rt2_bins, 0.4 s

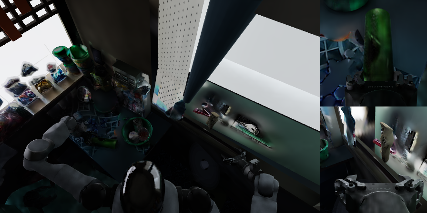R 299 -462 294, 75 31 -58, 38 -92 0, 102. L 419 439 26, -4 -42 -91, -100 10 -1, 70. Camera -83 -44 1375, 53 0 -85, 4 -100 2

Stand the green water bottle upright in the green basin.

0 128 128 128 128 128 128 0 128 128 132 128 129 127 193
